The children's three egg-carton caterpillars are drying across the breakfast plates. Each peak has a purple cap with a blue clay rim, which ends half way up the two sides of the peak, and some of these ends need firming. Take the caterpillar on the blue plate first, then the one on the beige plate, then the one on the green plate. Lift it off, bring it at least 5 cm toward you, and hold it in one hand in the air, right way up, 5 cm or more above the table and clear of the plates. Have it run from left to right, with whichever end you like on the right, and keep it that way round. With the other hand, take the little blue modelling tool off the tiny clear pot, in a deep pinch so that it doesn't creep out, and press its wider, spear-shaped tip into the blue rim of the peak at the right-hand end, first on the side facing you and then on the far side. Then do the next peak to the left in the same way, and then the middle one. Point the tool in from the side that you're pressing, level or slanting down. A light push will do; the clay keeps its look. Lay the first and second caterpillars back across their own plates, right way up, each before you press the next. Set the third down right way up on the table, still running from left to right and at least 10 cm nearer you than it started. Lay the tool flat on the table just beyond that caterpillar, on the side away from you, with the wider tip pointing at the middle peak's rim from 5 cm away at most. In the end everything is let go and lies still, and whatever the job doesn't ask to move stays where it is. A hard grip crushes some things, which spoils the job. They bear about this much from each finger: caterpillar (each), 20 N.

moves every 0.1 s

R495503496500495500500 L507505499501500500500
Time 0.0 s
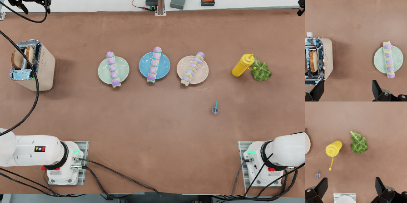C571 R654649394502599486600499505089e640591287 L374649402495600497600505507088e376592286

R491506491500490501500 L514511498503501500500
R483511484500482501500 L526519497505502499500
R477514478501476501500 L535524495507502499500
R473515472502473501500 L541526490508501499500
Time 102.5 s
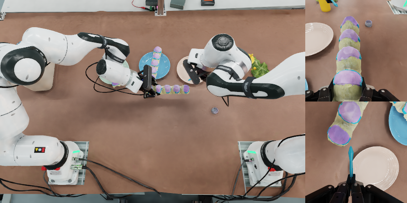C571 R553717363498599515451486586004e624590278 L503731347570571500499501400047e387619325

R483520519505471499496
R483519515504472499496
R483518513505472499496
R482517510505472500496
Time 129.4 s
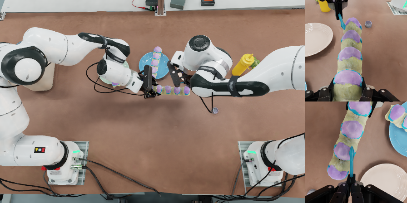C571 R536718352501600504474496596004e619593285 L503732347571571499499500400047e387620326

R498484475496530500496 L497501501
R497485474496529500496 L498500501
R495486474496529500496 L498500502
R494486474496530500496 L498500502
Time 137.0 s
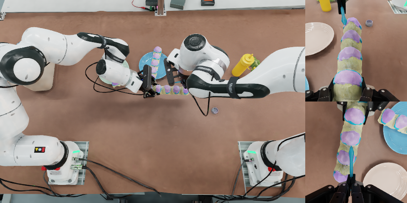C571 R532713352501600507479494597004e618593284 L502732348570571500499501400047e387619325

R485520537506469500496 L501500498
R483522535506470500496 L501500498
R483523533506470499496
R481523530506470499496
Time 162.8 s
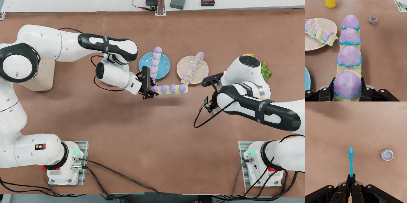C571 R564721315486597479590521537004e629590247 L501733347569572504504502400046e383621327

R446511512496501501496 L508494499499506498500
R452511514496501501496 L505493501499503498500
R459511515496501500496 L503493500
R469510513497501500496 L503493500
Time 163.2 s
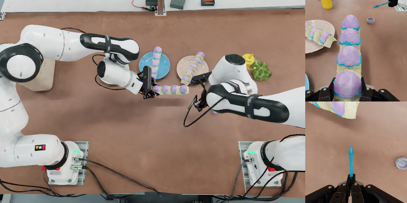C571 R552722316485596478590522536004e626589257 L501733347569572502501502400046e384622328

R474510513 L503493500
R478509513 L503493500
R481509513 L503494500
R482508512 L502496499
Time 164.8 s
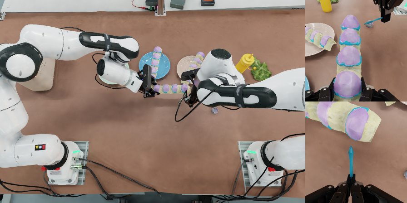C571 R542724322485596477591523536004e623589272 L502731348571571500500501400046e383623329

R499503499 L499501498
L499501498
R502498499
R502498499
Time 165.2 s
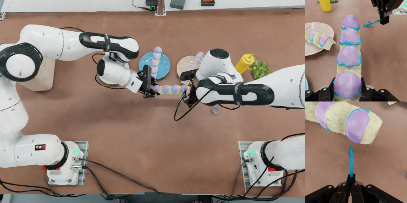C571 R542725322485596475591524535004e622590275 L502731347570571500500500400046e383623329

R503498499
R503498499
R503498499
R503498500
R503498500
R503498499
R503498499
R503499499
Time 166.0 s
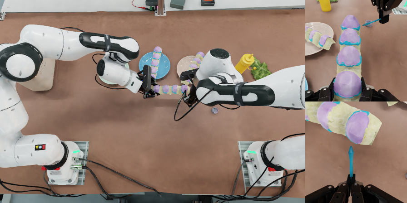C571 R542725323485596476591523535004e622590274 L502731347570571500500500400046e383623329

R503500498
R502501498
R501501498
hold
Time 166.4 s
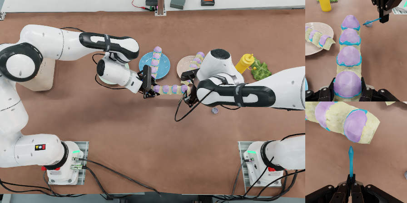C571 R543725322485596476591523535004e623590273 L502731347570571500500500400046e383623329

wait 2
R500500503
R500501506
R500501509
R500501511
R500503513
R499504515
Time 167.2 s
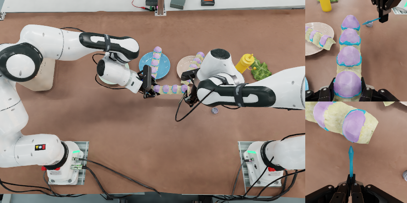C571 R543725323486596477591522536004e623590273 L502731347570571500500501400046e383623329

R498504514
R496504512
R495504510
R494504509
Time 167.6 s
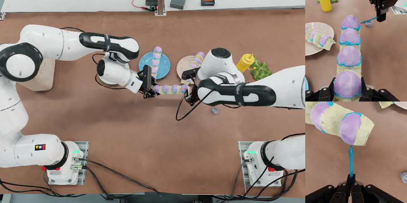C571 R544725324487597478591521536004e623590274 L502731347570571500500501400046e383623329

R494504509
R494504508
R494505507
R495505505
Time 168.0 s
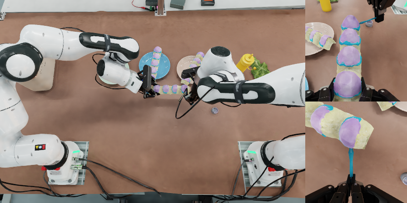C571 R544725326486596477591522536004e622590276 L502731347570571500500501400046e383623329

R496504503
R497502502
hold
hold
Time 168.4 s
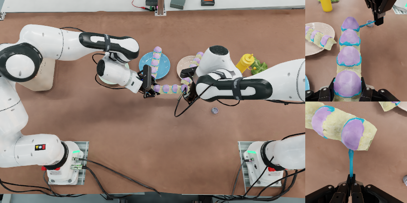C571 R542727327485596475591523535004e622591279 L502731348570571501500501400046e383623328

R501498500
R502498500
R502498500
R502498500
R502498499
R502498499
R502498499
R502498499
R502498499
R502499499
R502500498
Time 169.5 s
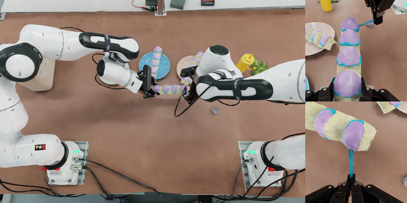C571 R542726327485596476591523535004e622590278 L502731347570571501500501400046e383623328

R502500497
R502501497
R501501498
hold
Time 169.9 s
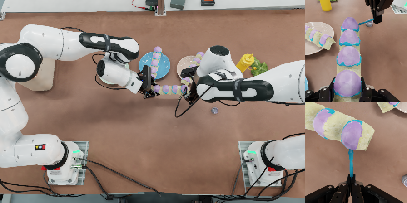C571 R543726327485596476591523535004e622590278 L502732347570571501500501400046e383623328

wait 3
R499500500 L501499502
L501499502
L501499502
L501499502
L501499502
L501499502
L501499502
L501499502
L501500502
hold
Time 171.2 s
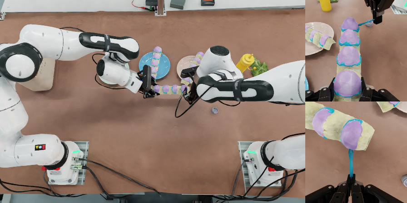C571 R543726327485596476591523536004e622590278 L502731347570571500500501400046e383623328

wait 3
R499501501
R498501502
R498501502
R498501502
R498501502
R498501502
R498501502
R499502502
R499502501
R500502501
R500502501
hold
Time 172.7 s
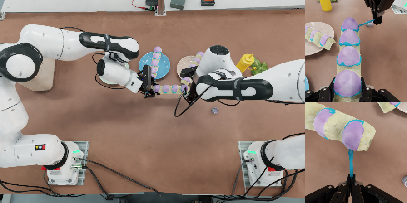C571 R542726327485596476591523535004e622590279 L502731347570571500500501400046e384623328

hold
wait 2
R501500502
R502501503
R501501503
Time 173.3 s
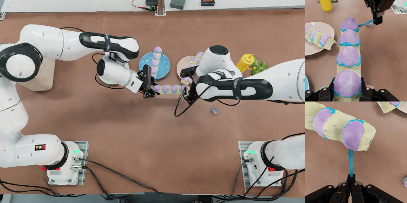C571 R542727327485596476591523535004e622591279 L502731348570571501500501400046e384623328

R501501502
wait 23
R501500497500497500496
R503500493501495500496
R507499491503487500496
R511497489505479500496
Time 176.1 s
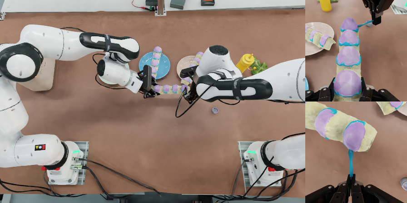C571 R543727328486596476588523541004e622591279 L503731347570571500500501400046e384623329

R515492491506474499496
R517486492507472499496 L497500503
R519479496507471498496 L496500504
R520474498508470498496 L496500505
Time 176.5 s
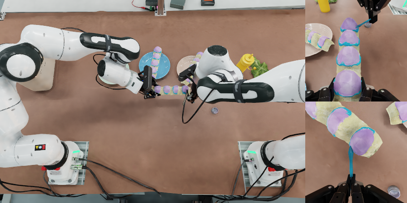C571 R545725329491598480574520564004e622590277 L503731346571571500499501400046e384623329

R520471502508470498496 L496500505
R519469506508471498496 L496500505
R518471510507471498496 L497500504
R517474514507471498496 L498499503
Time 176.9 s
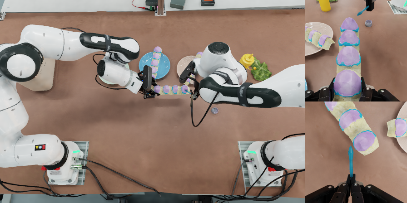C571 R549719333496599487553513584004e624589271 L502732347570571500499501400046e384623329

R515479517506471498496 L499498502
R514483519506471498496 L499498502
R512488520505471498496 L500498501
R510491522505470498496 L500498501
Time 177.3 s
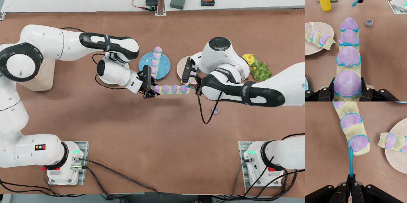C571 R552715341500600494527505596004e624589270 L502732347570571500500501400046e383623329

R508494523505470499496 L500498500
R504496525505471499496 L500498500
R501499526505471500496 L500498500
R498502527505471500496 L500498500
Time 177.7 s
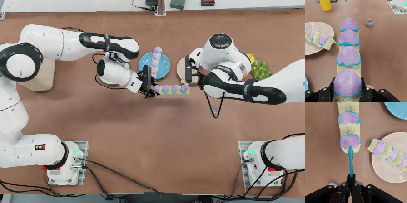C571 R554714350502600503499497600004e624589272 L502732347570571500500501400046e383623329

R496505527504471500496 L500498500
R495508527504471499496 L500498500
R494511526504471499496 L500498500
R492513525504471499496
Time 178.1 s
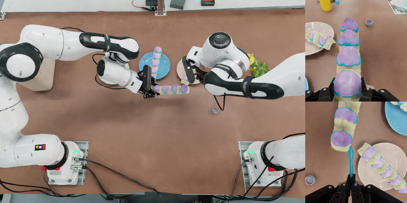C571 R553716359501599510471490595004e624590277 L502732347570571500500501400046e383623329

R491515522504471500496
R490516520504471500496
R490517517505471499496
R489517515505471499496
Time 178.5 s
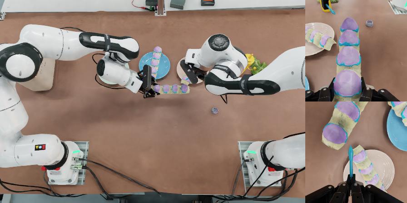C571 R550720366497599517445484582004e624591284 L502731348570571501500501400046e383623329

R488516512505471499496
R488515509505471499496
R488513507505471499496
R487511504506471499496
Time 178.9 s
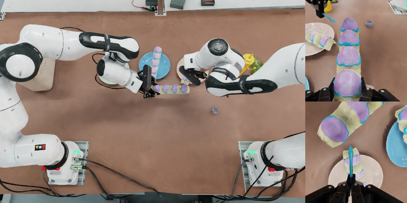C571 R546724369491597521425480562004e623593290 L502731348570571501500501400046e383623329

R487509501506471499496
R488507498506472498496
R493506496504479498496
R498506492502487498496
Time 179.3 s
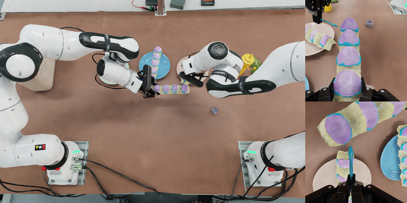C571 R542725371486596525412477541004e623594293 L502731347570571501500501400046e383623329

R501506489501493499496
R503505489500496499496
R503505487500497499496
R504505486500497498496
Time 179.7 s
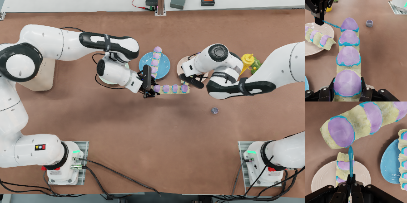C571 R542727369485596525411476538004e623595293 L502731347570571500500501400046e383623329

R503503487500497498496
R503502489
R502501490
R502500491
R502500491
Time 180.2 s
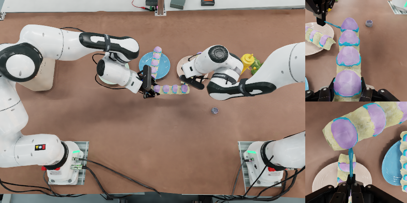C571 R542728368486596524410477538004e623595293 L502731347570571500500501400046e383623329

R502500492
R502498494
R502498495 L501499502
R503497497 L501499504
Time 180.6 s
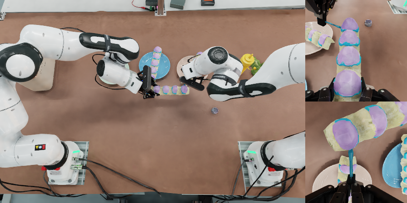C571 R542728367486596524410477536004e623594292 L502732346570571500500500400046e383623329

R503497497 L501499504
R503498498 L501499504
R502499498 L501499504
L501499504
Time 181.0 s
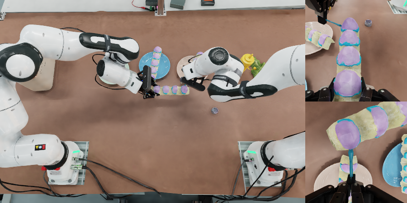C571 R542727366486596525409478536004e623594291 L502732346570571500500500400046e383623329

L501499504
L501499504
L501499504
L501499503
L501499503
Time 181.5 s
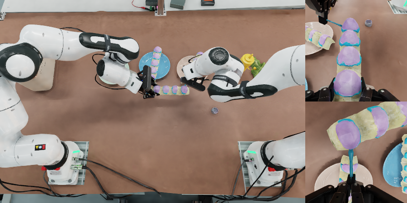C571 R543727366486596525409478536004e623594291 L502731347570571500500500400046e383623328

L501500503
L501500502
L501500502
hold
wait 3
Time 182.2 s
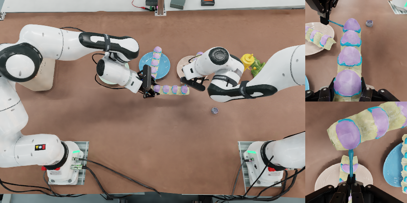C571 R543727366486596524410478536004e623594291 L502731347570571501500501400046e383623328

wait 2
R500501504499503500496
R502502508498505500496
R506500509497513500496
R509499511495521501496
R512494508494526501496 L500502498
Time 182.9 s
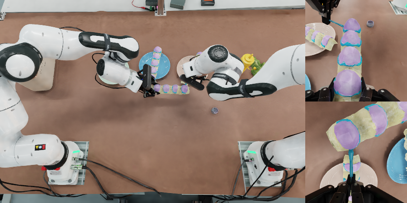C571 R545727366489597522414480547004e623594291 L502731348570571501500501400046e383623328

R512488507494528501496 L500502496
R511481503495529500496 L500502495
R511474500496530500496 L499503494
R510470496496531500496 L499503494
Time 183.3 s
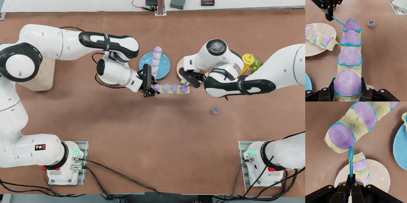C571 R548725365495599515430485570004e623593288 L502731349570571502501502400046e383623328

R509468493496531500496 L499502494
R507470489496530500496 L499502494
R505473487497530500496 L499502494
R503478484497530500496 L500502494
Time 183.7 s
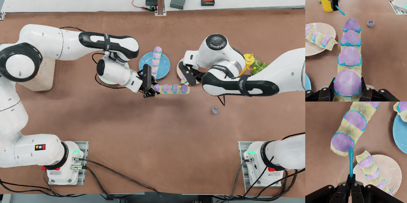C571 R549719359499600509453491588004e623591281 L502731348570571501501501400046e383623328

R501482483496531500496 L500502496
R499486481496531499496 L500501497
R498489481496531499496
R495491480496530500496
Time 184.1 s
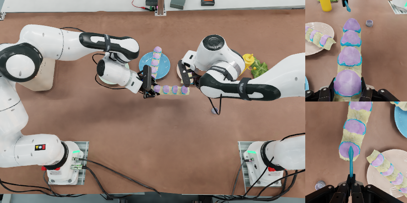C571 R548717349502600502480498598004e623590277 L502731347570571501500501400046e384623328

R493492479496530500496
R492493479496531500496
R492493479496531499496
R491495480497531499496
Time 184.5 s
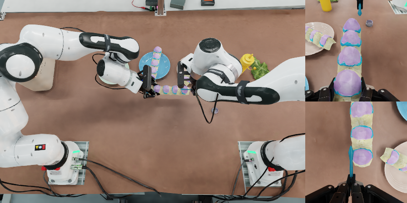C571 R545717339502600494508506600004e622590276 L502731347570571501500501400046e384623328

R490497481497531499496
R489500482497531500496
R489504483496531500496
R489508485496531499496
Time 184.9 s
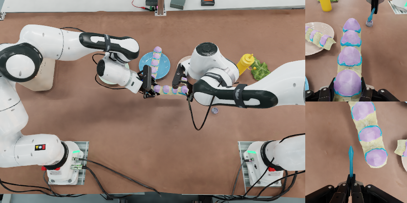C571 R541718330500599487536512593004e622590275 L502731347570571501500501400046e384623328

R489511487496531499496
R487514490495531499496
R484516492495531500496
R482517497495531501496
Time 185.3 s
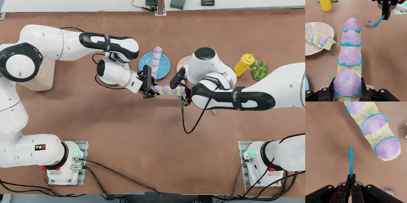C571 R538721323498598482560516578004e621590276 L502731347570571501500501400046e384623328

R481517501495531501496
R481516504495531501496
R482514507495531501496
R481511509495531501496
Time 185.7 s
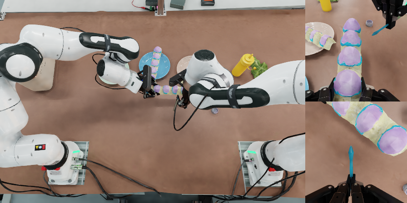C571 R534724320492597476580520557004e620591280 L502731347570571501500501400046e384623328

R482508511496530501496
R485506513497523501496
R489505517499516501496
R492506520500510501496
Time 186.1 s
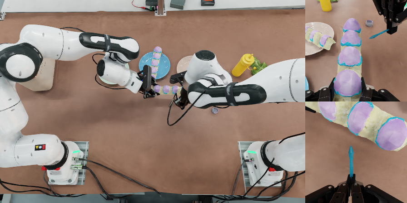C571 R532726320488596474589522541004e619592282 L502731347570571501500501400046e384623328

R493505521501507501496
R494505523501506501496
R494505525502505501496
R494504524502505501496
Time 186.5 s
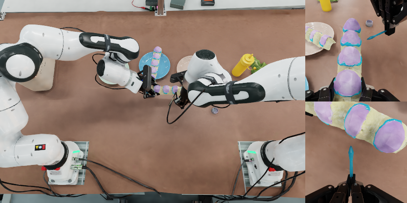C571 R532727321487596474590523538004e619592284 L502731347570571501500501400046e384623328

R494503523502504501496
R494503521502504501496
R495502520502504501496
R495503520502503500496
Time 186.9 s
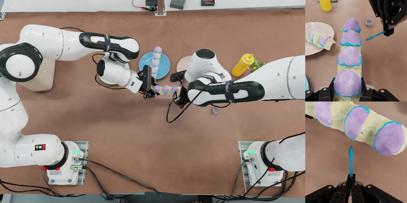C571 R531727322486595474590523538004e619593285 L502731347570571501500501400046e384623328

R496502519502503500496
R497503517502503500496
R498503512
R499502506
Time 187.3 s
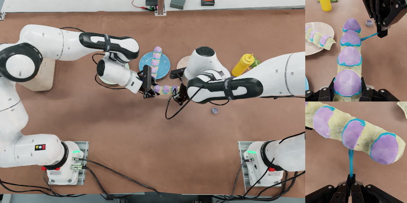C571 R530728326485596475591523535004e619593287 L502731347570571501500501400046e384623328

R500501502
hold
R502499501 L502499499
R502499500 L502499499
R502499500 L502499499
R502499500 L502499499
R502499500 L502499499
R502499500 L502499499
R502499500 L502499499
R502499500 L502499499
L502499498
L502499498
L502499498
L502499498
